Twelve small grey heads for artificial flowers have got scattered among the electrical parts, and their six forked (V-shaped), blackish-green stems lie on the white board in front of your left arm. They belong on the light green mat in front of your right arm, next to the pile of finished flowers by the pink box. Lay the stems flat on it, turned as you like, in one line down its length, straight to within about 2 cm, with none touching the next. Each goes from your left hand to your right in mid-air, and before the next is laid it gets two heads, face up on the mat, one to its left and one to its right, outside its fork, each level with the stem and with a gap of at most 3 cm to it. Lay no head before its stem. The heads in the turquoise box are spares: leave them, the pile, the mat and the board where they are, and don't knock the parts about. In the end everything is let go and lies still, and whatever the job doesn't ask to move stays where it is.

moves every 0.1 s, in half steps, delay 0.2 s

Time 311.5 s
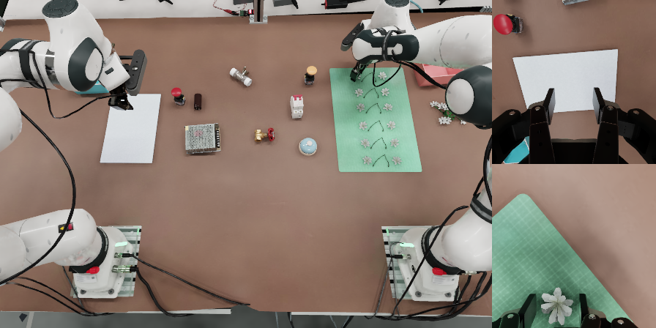C572 R608753430501600500565499576051e628625329 L409697369500600499490499401053e392588257

R549332449498500500519 L500500500500500500517
R576330426498500500506 L500500500500500500505
R610362392
R631392371
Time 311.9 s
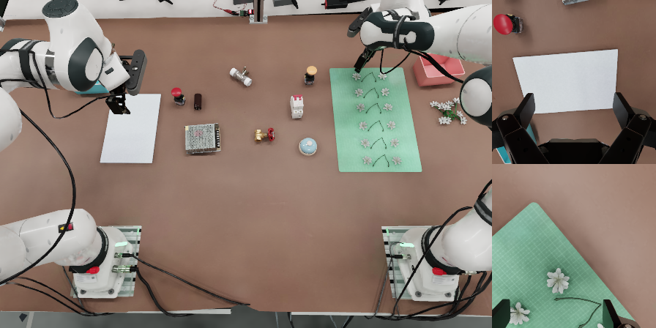C572 R610735429501600501565499576088e630616323 L409697369500600499490499401088e392588257

R643422357
R645436351
R637442359
R627444367
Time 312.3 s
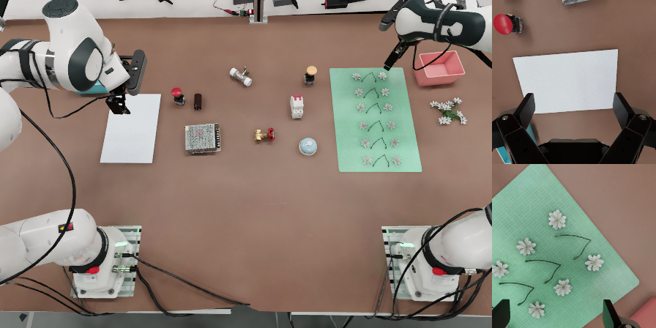C572 R629718415501600500566499576088e637601307 L409697369500600499490499401088e392588257

R596452394
R570462415
R537476447
R515488468
